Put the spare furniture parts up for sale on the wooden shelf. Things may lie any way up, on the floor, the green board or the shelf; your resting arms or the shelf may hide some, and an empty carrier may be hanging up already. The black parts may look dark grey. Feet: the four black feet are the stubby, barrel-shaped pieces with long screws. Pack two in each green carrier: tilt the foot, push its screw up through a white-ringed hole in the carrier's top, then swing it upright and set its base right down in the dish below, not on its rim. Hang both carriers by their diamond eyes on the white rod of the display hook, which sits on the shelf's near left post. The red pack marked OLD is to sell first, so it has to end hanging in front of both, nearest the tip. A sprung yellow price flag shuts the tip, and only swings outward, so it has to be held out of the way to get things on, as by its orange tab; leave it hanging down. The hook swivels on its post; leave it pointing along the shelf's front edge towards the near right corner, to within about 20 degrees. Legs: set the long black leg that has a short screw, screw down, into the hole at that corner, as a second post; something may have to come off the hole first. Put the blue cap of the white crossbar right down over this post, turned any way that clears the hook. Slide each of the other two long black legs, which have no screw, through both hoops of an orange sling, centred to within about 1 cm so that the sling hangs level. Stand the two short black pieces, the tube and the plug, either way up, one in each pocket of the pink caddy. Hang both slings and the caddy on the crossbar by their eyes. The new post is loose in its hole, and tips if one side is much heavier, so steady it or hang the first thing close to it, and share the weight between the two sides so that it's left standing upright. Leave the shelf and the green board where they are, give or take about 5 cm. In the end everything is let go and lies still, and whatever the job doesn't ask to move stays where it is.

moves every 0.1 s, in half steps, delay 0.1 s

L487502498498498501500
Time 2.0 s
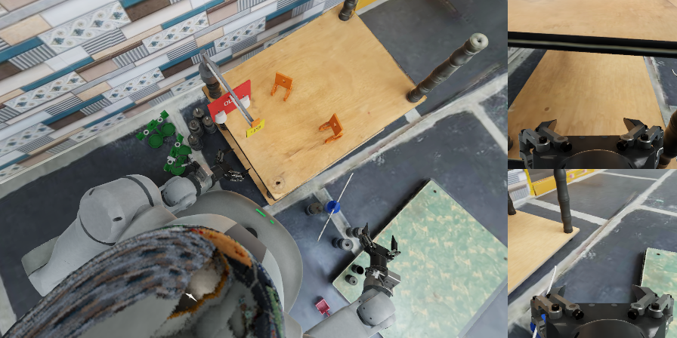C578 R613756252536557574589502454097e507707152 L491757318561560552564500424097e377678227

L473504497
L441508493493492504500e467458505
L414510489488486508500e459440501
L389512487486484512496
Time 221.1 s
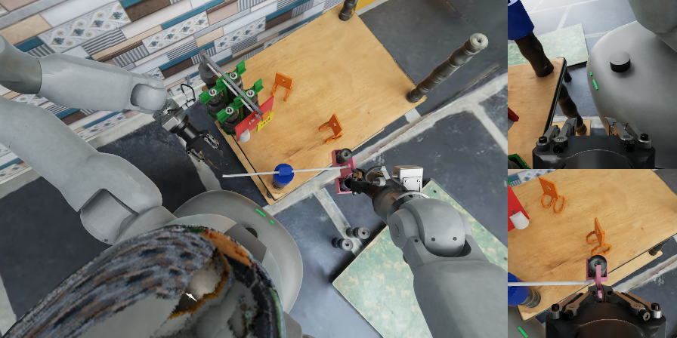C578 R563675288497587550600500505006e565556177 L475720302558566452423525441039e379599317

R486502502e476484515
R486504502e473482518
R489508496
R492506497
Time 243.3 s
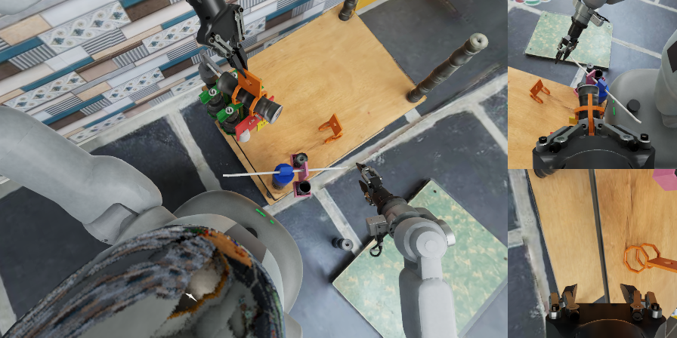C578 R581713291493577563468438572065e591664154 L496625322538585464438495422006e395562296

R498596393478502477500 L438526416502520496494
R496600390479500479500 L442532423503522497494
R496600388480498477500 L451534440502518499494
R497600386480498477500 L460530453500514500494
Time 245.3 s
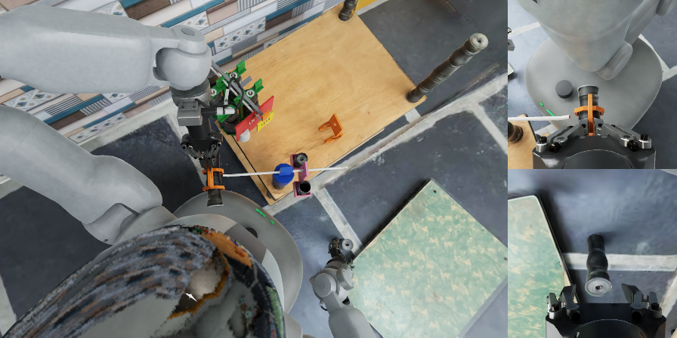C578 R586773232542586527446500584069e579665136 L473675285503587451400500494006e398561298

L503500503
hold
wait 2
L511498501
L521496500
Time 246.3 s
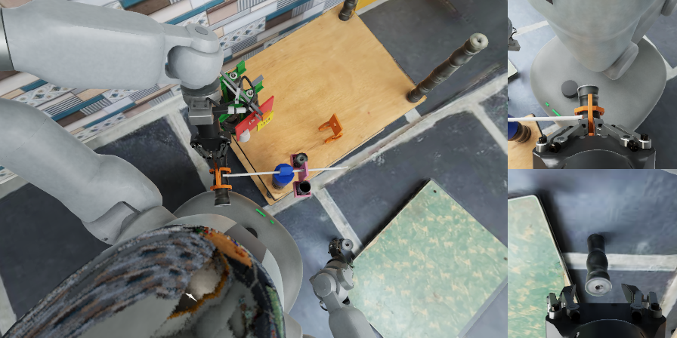C578 R586773232542586527446500584069e579665136 L478674286503587451400500493006e403560301

L514502501
L515502503
L514502501
L516504500
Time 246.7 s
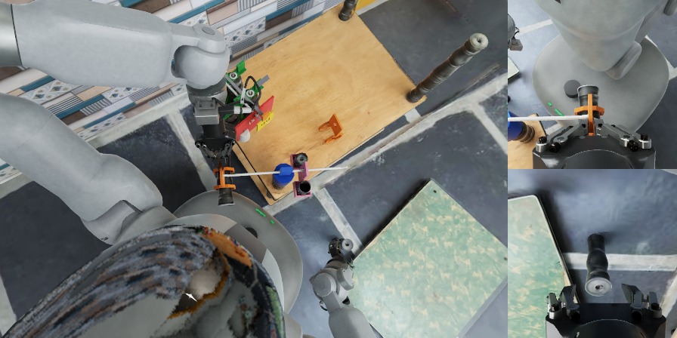C578 R586773232542586527446500584069e579665136 L480675286503587451400500494006e405560303

L516506500
L511504501
L504502499
L502500499
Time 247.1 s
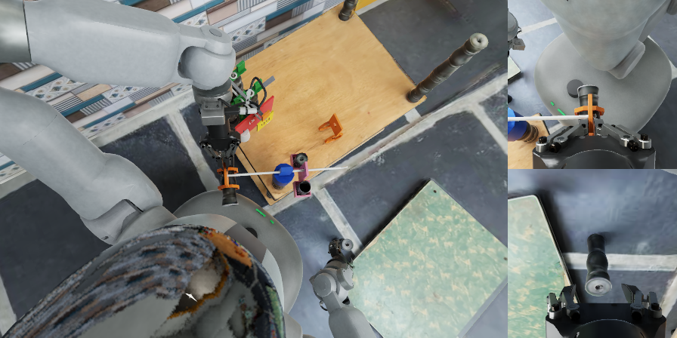C578 R586773232542586527446500584069e579665136 L483676286503587451400500494006e408559305

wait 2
L513502500
L524506500
L534506503
L535502504
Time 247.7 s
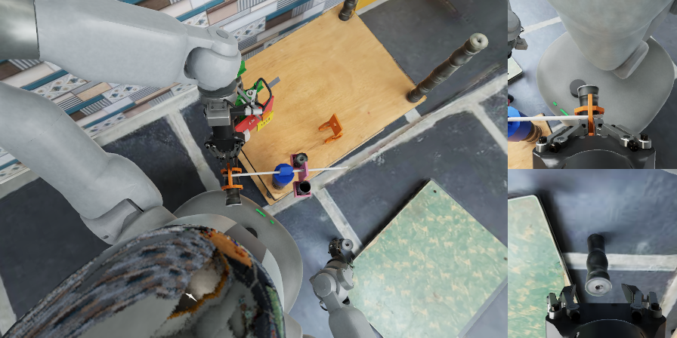C578 R586773232542586527446500584069e579665136 L485677286503587451400500494006e411559306

L531500505
L521500503
L517504501
L515506503
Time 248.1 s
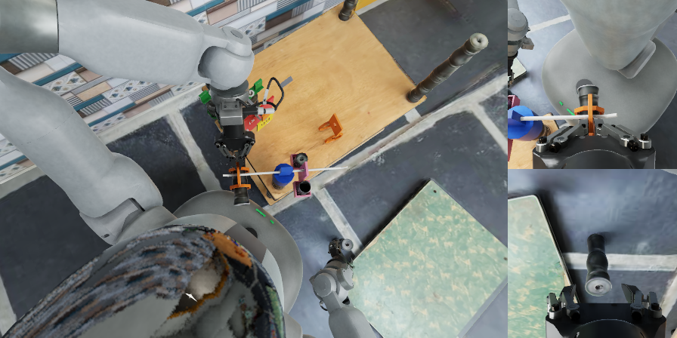C578 R586773232542586527446500584069e579665136 L491677286503587451400500494006e417558309

L515504503
L514504501
L511508501
L508510501
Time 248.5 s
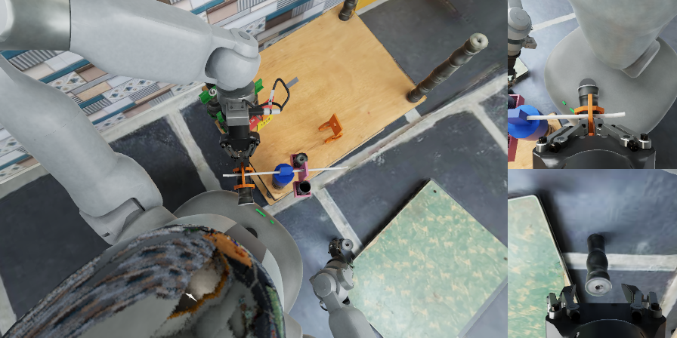C578 R586773232542586527446500584069e579665136 L494678287503587451400500494006e420558310

L504508502e502508511
L501504502502502499516e497506508
L501500502499502498516
L500500500500500500513
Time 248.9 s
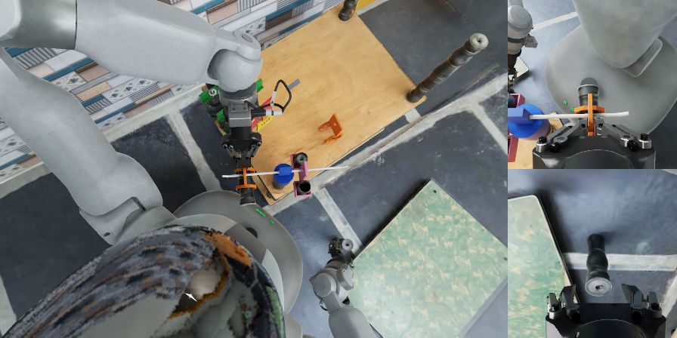C578 R586773232542586527446500584069e579665136 L495680287503587451400500494012e421559311

hold
hold
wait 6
L499486508
L500474516
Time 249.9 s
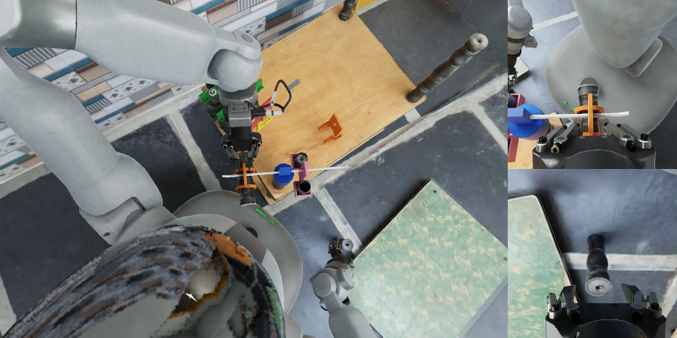C578 R586773232542586527446500584069e579665136 L495679287503587451400500494020e421559311

L502458527
L503450531
L523456533502498499500
L540468531501496502500
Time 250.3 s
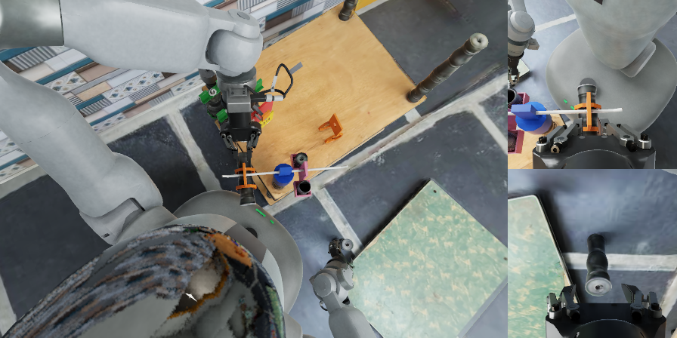C578 R586773232542586527446500584069e579665136 L495671291503587451400499494020e420558309

L576480533503494503500
L605488536505492503500
L627498544507488502508
L637504549506486500508
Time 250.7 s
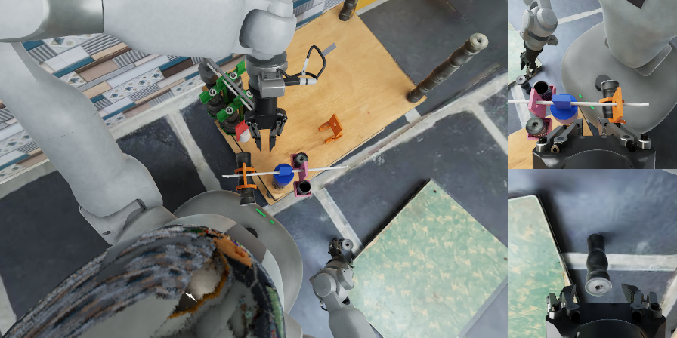C578 R586773232542586527446500584069e579665136 L508667296503588452401497490020e431556310

L634512564506480498509
L629516577506476495506
L615524594505478493507e563554552
L607532603503480492505e555568561
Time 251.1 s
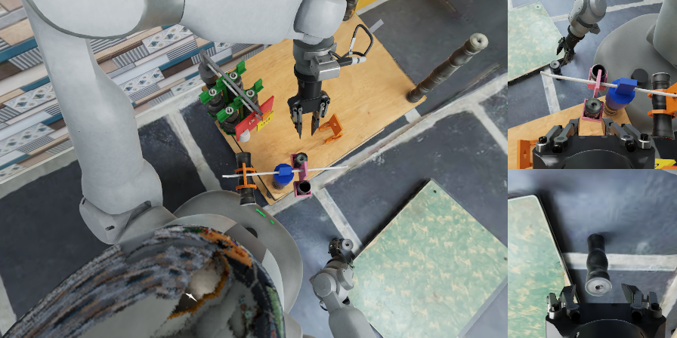C578 R586773232542586527446500584069e579665136 L537671310510590457403499474031e454561316

L592540608496482493507
L582546608496488495505
L567548590495492497500
L556544571495494497500e549582539
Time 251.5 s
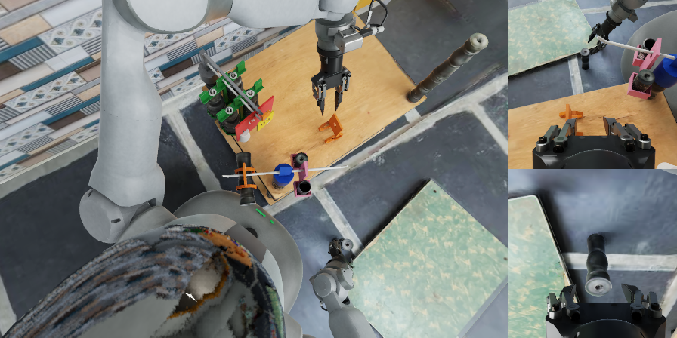C578 R586773232542586527446500584069e579665136 L555680330517588456406501465038e467576326

L535534541496496498500e528560529
L521524519
L509510508
L503504503
